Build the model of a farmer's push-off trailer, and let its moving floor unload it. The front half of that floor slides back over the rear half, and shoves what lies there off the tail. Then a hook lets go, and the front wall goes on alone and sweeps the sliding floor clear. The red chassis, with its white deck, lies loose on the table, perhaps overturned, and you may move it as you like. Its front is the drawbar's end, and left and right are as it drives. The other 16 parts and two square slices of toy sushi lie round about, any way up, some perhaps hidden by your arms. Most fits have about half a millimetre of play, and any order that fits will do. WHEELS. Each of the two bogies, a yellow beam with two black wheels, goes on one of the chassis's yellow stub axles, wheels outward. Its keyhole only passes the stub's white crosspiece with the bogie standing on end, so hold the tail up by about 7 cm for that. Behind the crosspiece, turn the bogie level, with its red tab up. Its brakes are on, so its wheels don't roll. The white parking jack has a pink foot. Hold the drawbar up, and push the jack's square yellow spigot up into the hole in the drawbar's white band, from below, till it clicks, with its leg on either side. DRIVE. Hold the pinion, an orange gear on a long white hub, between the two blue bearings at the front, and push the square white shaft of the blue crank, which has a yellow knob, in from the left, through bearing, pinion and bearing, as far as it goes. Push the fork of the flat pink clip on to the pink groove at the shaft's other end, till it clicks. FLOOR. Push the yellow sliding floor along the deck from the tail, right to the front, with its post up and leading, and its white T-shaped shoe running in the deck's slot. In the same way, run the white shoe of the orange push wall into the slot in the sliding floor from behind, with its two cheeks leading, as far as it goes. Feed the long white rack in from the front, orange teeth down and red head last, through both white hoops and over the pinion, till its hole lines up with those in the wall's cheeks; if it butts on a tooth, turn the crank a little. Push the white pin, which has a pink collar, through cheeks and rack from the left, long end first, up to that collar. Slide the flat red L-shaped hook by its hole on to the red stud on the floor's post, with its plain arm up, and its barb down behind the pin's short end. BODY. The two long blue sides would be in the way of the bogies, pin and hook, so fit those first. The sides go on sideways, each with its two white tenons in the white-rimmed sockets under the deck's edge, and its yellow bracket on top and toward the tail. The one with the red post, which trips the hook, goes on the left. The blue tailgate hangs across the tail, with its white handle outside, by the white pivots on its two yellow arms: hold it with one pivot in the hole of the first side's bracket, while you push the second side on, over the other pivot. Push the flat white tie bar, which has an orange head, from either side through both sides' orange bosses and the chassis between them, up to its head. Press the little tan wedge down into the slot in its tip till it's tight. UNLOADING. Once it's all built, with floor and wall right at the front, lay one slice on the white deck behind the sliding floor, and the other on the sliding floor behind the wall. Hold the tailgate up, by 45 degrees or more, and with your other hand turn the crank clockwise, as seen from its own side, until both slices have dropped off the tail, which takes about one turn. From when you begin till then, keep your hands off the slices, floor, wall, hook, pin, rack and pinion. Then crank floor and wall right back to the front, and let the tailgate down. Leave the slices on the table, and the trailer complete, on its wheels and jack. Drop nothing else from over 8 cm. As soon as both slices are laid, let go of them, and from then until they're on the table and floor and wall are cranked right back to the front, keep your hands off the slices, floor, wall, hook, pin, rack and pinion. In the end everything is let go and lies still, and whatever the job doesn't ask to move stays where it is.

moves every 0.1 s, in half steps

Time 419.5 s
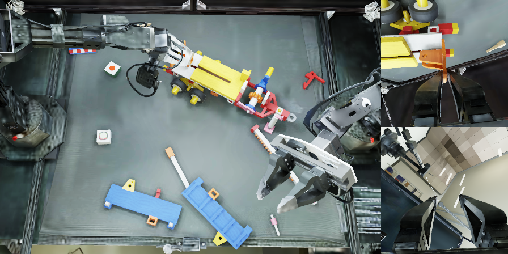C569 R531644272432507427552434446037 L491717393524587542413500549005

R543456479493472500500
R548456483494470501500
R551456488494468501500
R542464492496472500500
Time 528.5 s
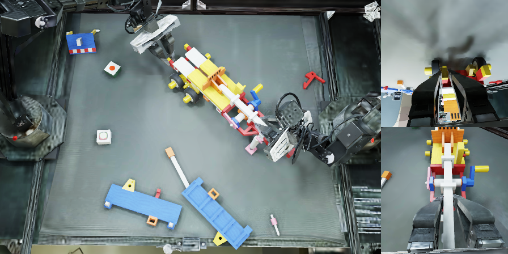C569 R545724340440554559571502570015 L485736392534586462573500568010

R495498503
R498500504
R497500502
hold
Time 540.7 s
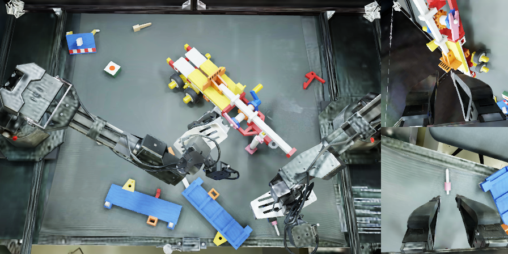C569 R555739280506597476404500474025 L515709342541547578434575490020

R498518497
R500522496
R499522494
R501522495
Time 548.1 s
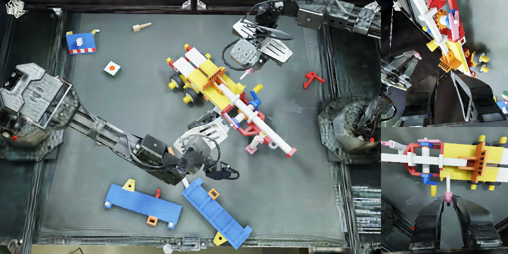C569 R539708370484597481426501567012 L515709342541547578434575490020

R493554544500514500490
R495548538500512500490
R496540528498510501490
R498534524498508501490
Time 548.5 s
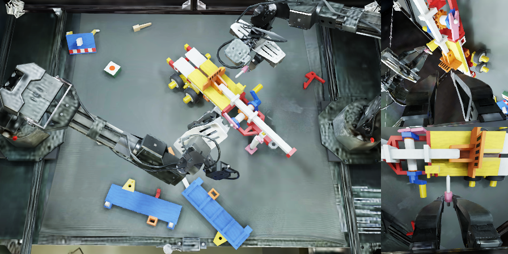C569 R538717375483597482431501572012 L515709342541547578434575490020

R499530522498508501490
R499520517
R495514508
R497512502
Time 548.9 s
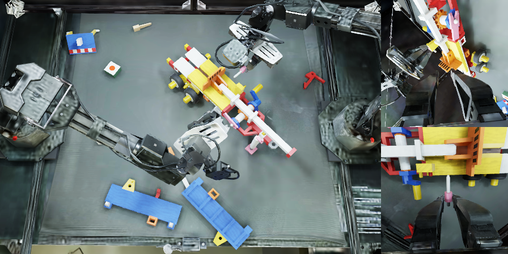C569 R537721378482597482433501574012 L515709342541547578434575490020

R495512499
R492512498
R491512493
R489510493
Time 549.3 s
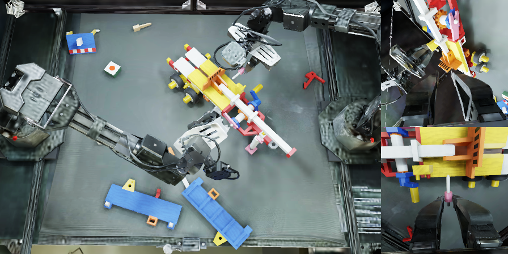C569 R536723377482597482433501574012 L515709342541547578434575490020

R491508493
R495504496
hold
hold
hold
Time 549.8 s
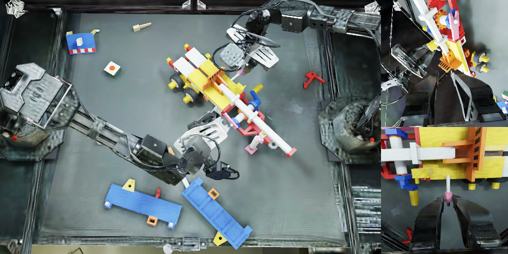C569 R536724377482597482433501574012 L515709342541547578434575490020

R498502501503502498490
R497506502507500496490
R493506497505498497490
R491504496
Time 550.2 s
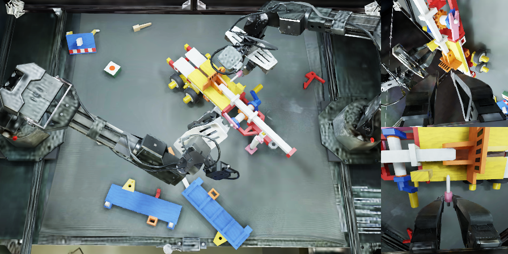C569 R535725376484597484433501574012 L515709342541547578434575490020

R492500498
R492498498
R488494496
R488494500
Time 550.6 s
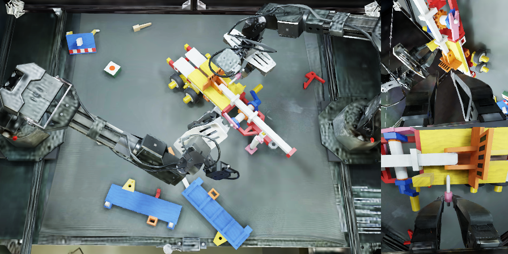C569 R535726375485597484433502574012 L515709342541547578434575490020

R490494503
R492492507
R492492507
R492492507
R494494506
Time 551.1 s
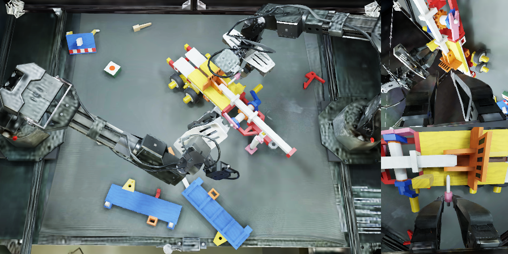C569 R534726375484597484433501574012 L515709342541547578434575490020

R496494505
R497496502
hold
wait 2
R499500498496500500490
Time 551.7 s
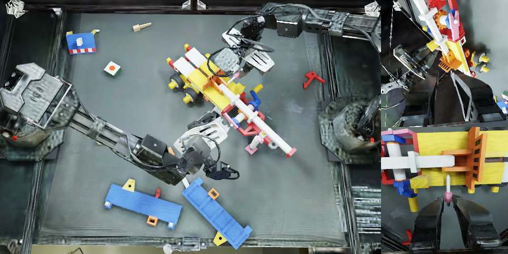C569 R533725375484597485433500574012 L515709342541547578434575490020

R497500499491500501490
R496502498492500498490
R496502500
R497500499
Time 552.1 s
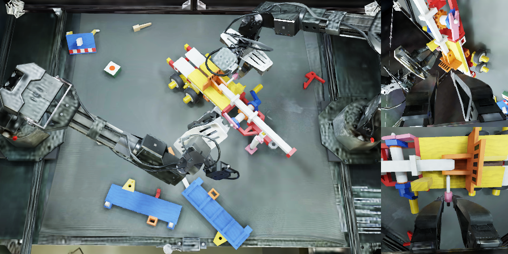C569 R532725374484597482433503574012 L515709342541547578434575490020

R496500498
R495500496
R494500494
R490500492
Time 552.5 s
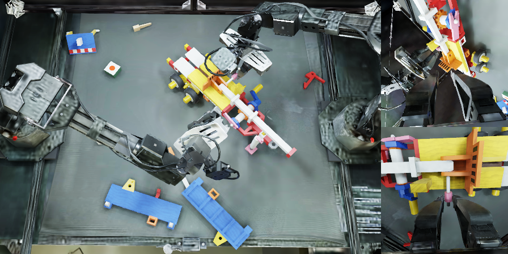C569 R532725374484597482433503574012 L515709342541547578434575490020

R488500488
R490500492
R490500492
R489502490
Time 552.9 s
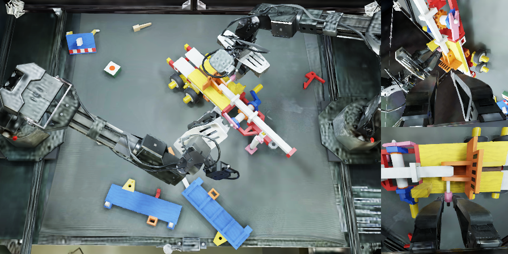C569 R530725373484597481433503574012 L515709342541547578434575490020

R487500489
R487502487
R485500486
R500500500
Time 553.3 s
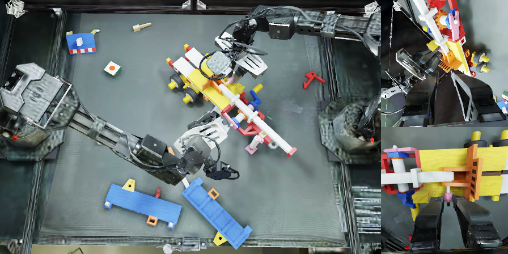C569 R529725371485597481433504574012 L515709342541547578434575490020

R500500500
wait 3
R502498503
R503500505
R501502506
R501504506
